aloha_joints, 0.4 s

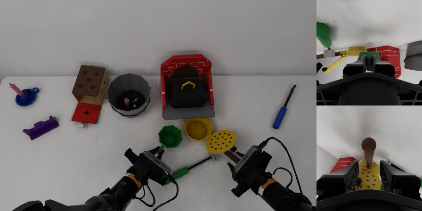R joints -1 92 -16 -36 -32 -20, 303 -236 63, 67 29 -68, -68 61 -41, 35. L joints -44 118 -38 -10 -48 4, 332 -2 57, 71 -53 -46, 61 79 3, 11. Camera 143 -3 776, 44 0 -90, 0 -100 0
[-0.766, 2.058, -0.669, -0.178, -0.840, 0.067, 0.11, -0.017, 1.610, -0.286, -0.623, -0.567, -0.349, 0.35]

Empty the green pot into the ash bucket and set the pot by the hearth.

[-0.797, 2.108, -0.704, -0.214, -0.843, 0.040, 0.00, -0.017, 1.610, -0.286, -0.623, -0.567, -0.349, 0.36]
